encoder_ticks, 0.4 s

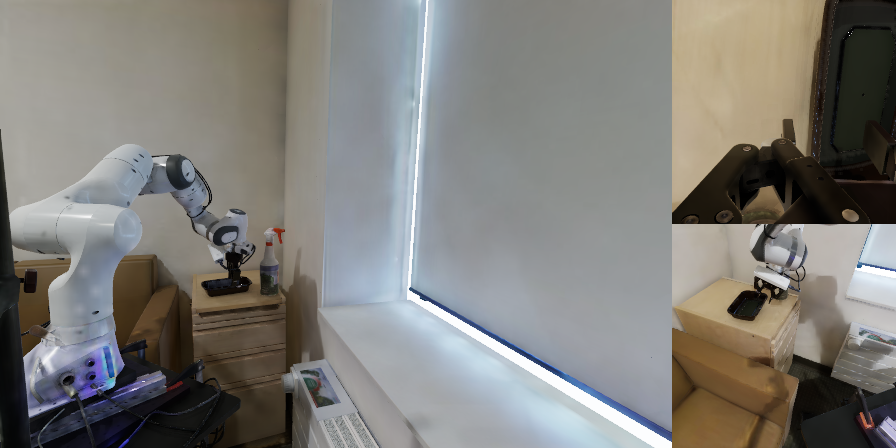R joints 28 54 -11 -83 38 146 22, 722 277 70, 17 27 -95, 49 81 32, 56. Camera -369 -813 534, 88 46 -13, 46 -88 3
2367,2664,1923,1107,2480,3714,2294,56

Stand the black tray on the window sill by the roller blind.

2365,2715,1932,1150,2485,3724,2296,56
